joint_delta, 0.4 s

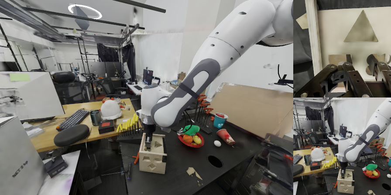R joints 17 55 6 -92 -10 147 -15, 619 257 123, 0 0 -100, -67 74 0, 29. Camera 325 529 564, 71 -61 -35, -65 -76 1

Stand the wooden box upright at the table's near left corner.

R508442501447506497534472
